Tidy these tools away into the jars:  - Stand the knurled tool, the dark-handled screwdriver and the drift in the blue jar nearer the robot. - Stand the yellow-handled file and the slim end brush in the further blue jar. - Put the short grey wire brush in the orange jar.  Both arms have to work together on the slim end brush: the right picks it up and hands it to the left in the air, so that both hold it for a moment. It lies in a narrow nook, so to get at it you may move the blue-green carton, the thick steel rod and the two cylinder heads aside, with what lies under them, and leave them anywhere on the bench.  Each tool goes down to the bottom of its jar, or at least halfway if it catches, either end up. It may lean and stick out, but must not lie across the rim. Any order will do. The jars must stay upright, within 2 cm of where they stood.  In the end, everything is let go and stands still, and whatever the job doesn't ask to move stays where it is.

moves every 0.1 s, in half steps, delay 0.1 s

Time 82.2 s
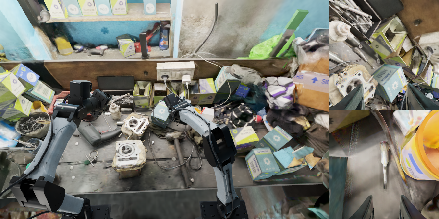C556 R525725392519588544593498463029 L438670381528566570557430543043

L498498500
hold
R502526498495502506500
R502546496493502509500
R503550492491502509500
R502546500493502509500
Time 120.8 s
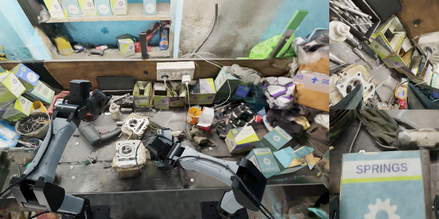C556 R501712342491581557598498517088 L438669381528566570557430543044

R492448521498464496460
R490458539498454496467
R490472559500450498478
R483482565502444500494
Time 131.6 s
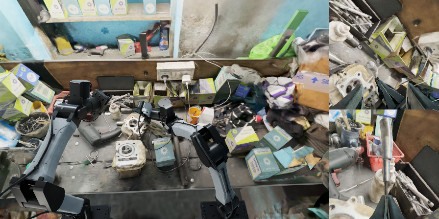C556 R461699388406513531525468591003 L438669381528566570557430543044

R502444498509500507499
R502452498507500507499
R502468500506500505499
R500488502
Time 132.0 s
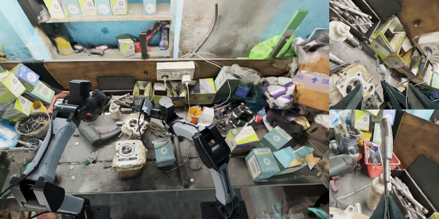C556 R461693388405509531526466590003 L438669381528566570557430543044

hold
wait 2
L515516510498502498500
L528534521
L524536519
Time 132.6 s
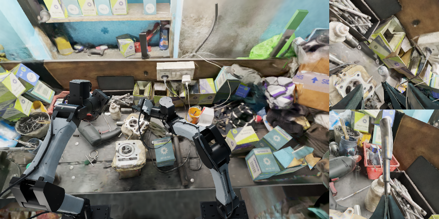C556 R461692388405509531527466590003 L438669382528564571557429541044

L528558517490502499500
L528558521490502499500
L530556523492500499500
L524552517492500499500
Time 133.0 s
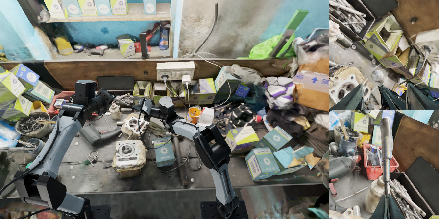C556 R461692388405508531527466590003 L443673385531564571557428540044

L519548514492498499500
L515542514492498499500
L513540511494498501500
L513540511494498501500
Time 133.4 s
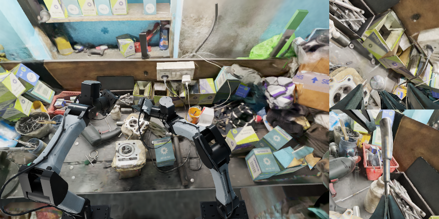C556 R461692388405508531527466590003 L445676387532564570556428540044

L513540509494498501500
L513540511494498501500
L511540509492498501500
L507536507492498501492
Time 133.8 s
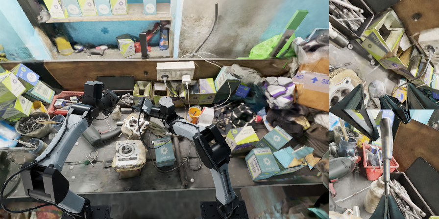C556 R461692388405508531527466590003 L447678388532564570556428540044

L506530505494498501492
L506526503
L506524503
L506526501494500501500
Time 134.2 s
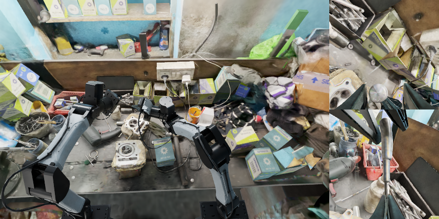C556 R461692388405508531527466590003 L447679389531564570556428541036

L504526500494498501500
L504522500494498501489
L502514502496500500489
L500506502498500500495
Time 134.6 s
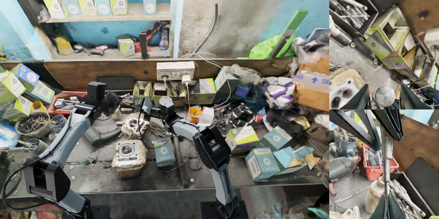C556 R461692388405508531527466590003 L448682389531566569556429543029

hold
hold
hold
L500498500500500500474
L500498500500500500474
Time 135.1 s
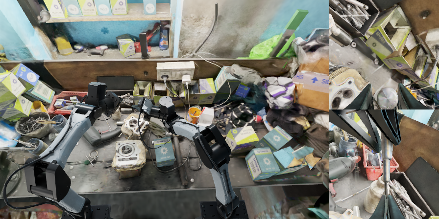C556 R461692388405508531527466590003 L448682389531566568556429543020

L498500500500500500487
L498500500500500500487
L498500500500500500487
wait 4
R500500500500500500533
R500500500500500500533
R500502500500500498520
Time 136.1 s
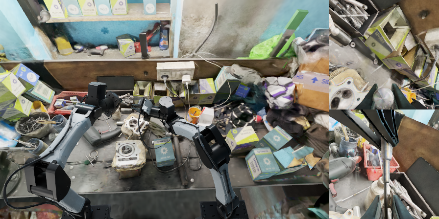C556 R461692388405508531526466590024 L448682389531566569556429543014

hold
hold
hold
hold
hold
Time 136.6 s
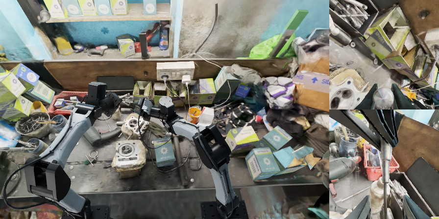C556 R461692388405508531526466590034 L448682389531566569556429543014

R515496494
R527492489
R547484477 L482476500504502500490
R568472469 L466452502508504501490
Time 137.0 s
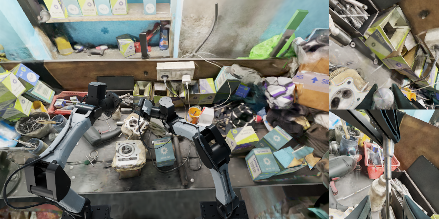C556 R462694387405510531526466591034 L448683389531566568557430543014

R561454472 L465444506510504499490
R561446470505498507500 L452428513516504502490
R562454462506496505500 L441426510515506506490
R569464459 L427428510515506510490
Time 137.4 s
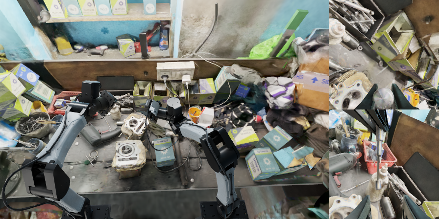C556 R471691385406510533528466590034 L441681389529568567558432544014

R567462461 L421432510515506514490
R560462462504496502500 L421440506514506518490
R556466462502494502500 L421448506512506519490
R542478468 L443458506512506515490
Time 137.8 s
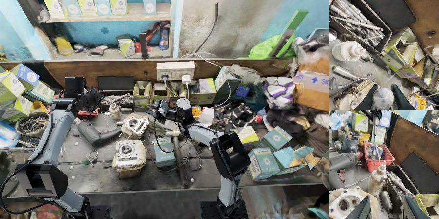C556 R481686381406509533528466590034 L426676389524570568563436544014

R535482472 L441462508512504517490
R529488471 L433470505508504521490
R531486471 L415468505508502523490
R527484475 L433468509510502519490
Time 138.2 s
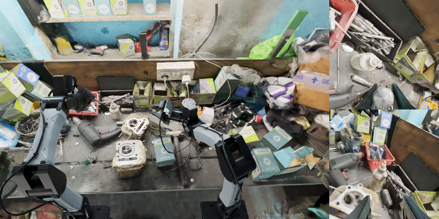C556 R485684379406509532527466590034 L415674388518571568568441544014

R518486478 L433474507508502521490
R512490481 L427476504508502523490
R510496483 L411476503507500527490
R512496483 L429476503508500523490
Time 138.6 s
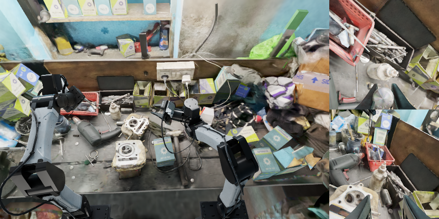C556 R487683378405509531527466590034 L404674388511573568573448543014

R510494483 L431480503506502523490
R507492487 L423486504503502524490
R505492492 L407490502503500528490
R504500496 L431488503504502523490
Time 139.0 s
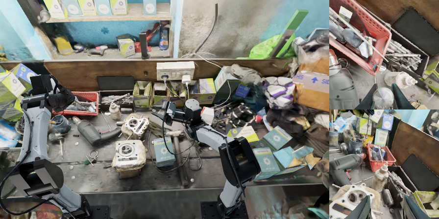C556 R488682376405508531526466590034 L392675387504574567578456544014

L434490501503502524490
L426494500503502526490
L410500498501500528490
L427498502502500522490
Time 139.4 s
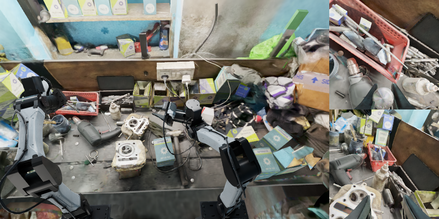C556 R488683376405508530526466590034 L382677386497575566582465544014

L429502503501502524490
L423502504503502526490
L414506499501502526490
L436510497500500520490
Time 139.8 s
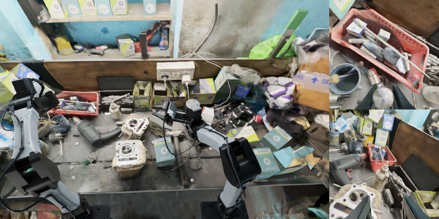C556 R488683376405508530526466590034 L370679385489574566586474544014

L450516501498500516490
L456516501501500514490
L454520501501500514490
L456522499499498512490
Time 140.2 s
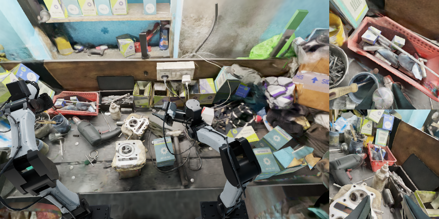C556 R488683376405508530526466590034 L362682385483573566588481544014

L464518500499498510490
L474510501499498508490
L478510502501498506490
L479510504503498506490
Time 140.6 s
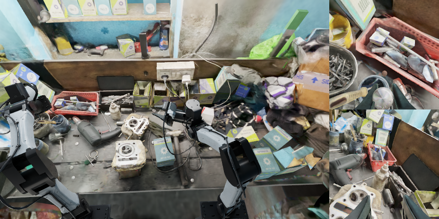C556 R488683376405508530526466590034 L358684385480573565589485544014

L479514504
L480514502
L479514504502498504490
L482510502
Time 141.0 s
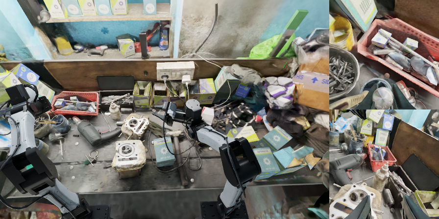C556 R488683376405508530526466590034 L357687386479572566589486543014

L486506503
L488500501
L488500501
L488498501
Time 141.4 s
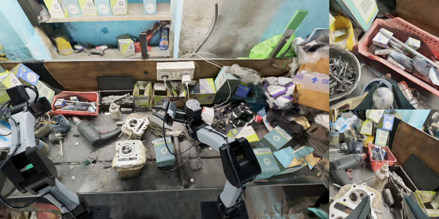C556 R488683376405508530526466590034 L356688386479572566589486543014

L488498501
L490500501
L492500501
hold
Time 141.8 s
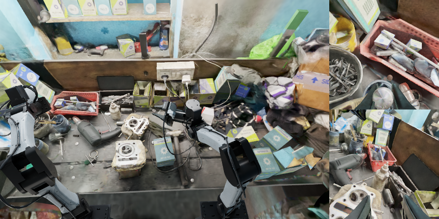C556 R488683376405508530526466590034 L355688386478572566589487544014

hold
hold
hold
L502526498498500500490
L502554496496500500490
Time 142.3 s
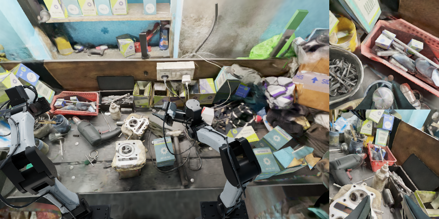C556 R488683376405508530526466590034 L355688386478571566589487544014

L511582491490500495490
L515582490488500495490
L515558494492500495490
L514548497494500497490
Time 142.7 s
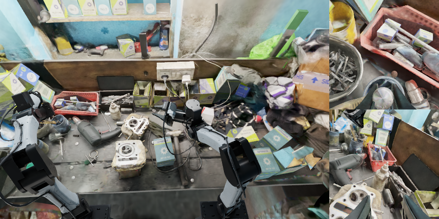C556 R488683376405508530526466590034 L355698385478573564588487545014

L514542499
L514544499496502498490
L516538498494502495490
L516530502
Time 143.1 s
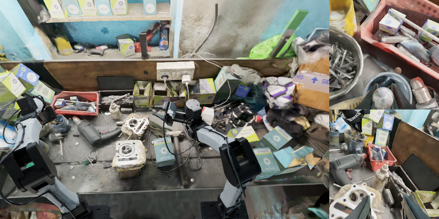C556 R488683376405508530526466590034 L355706384478575562588488546014

L516522504
L515524506
L518526504
L518526504
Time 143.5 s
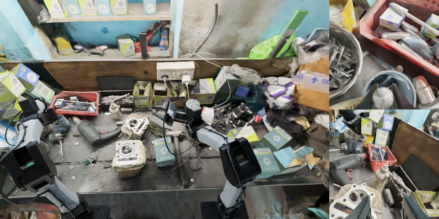C556 R488683376405508530526466590034 L355709384478575562588488546014

L517522506
L517518510500502498490
L517514510
L517512506
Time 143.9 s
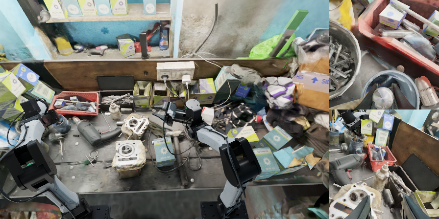C556 R488683376405508530526466590034 L355712385478575563588488546014

L516508504498502498519
L516508504498502498519
L514508503498502498514
L514508503
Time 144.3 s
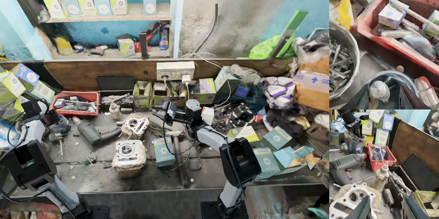C556 R488683376405508530526466590034 L355712385478575563588488545031

L514506501
L510506501
L506504501
hold
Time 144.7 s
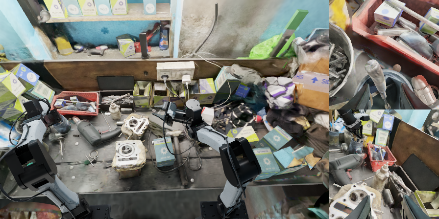C556 R488683376405508530526466590034 L357713385479575563589488544031

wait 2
L503490492
L508478485
L513456473
L516430465
L516400463510500505500
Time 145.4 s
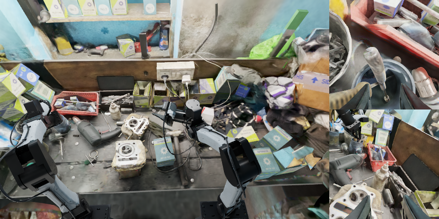C556 R488683376405508530526466590034 L359714382481579559588488545031

L516388463513500507500
L512402467512500505500
L509420473510500505500
L502440484508500505500
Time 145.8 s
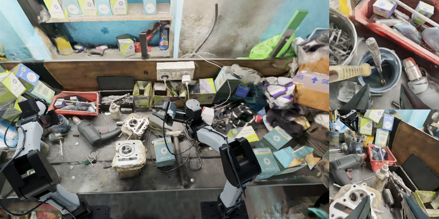C556 R488683376405508530526466590034 L362703377481578560588488545031

L497450494510500505500
L494452497510500505500
L494452499512500505500
L494452499511500507500
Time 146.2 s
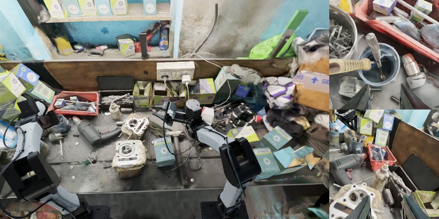C556 R488683376405508530526466590034 L363702375481579559588488545031

L494452499511500507500
L494458501510500505500
L496470502506500503500
L496484504
